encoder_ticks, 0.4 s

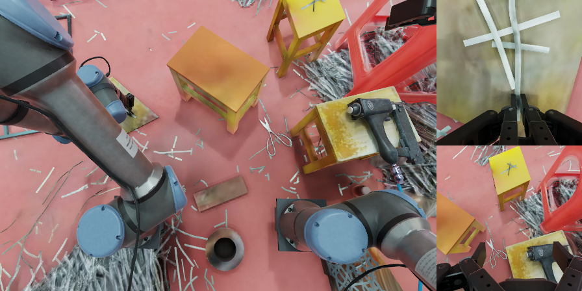R joints -73 -55 -111 -77 81 14, 377 -338 615, 48 -2 -88, -1 -100 2, 88. L joints -56 -131 -129 -10 90 -25, 442 409 23, 0 0 -100, 85 -53 0, 7. Camera 80 -9 940, 23 2 -97, 2 -100 -2
1219,1428,786,1170,2969,2208,88,1416,556,580,1935,3075,1768,7

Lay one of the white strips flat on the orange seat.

1219,1428,786,1170,2969,2208,88,1416,574,577,1920,3075,1768,7
